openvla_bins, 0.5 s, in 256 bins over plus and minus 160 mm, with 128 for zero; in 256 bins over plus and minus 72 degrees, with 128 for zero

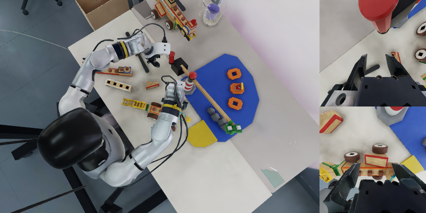R 60 -3 822, 2 20 98, 96 27 -7, 75. L -2 -210 855, 41 22 89, -3 97 -22, 43. Camera 900, 0 -19 -98

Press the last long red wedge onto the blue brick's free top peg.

167 107 74 137 155 119 235 122 144 129 126 111 138 136
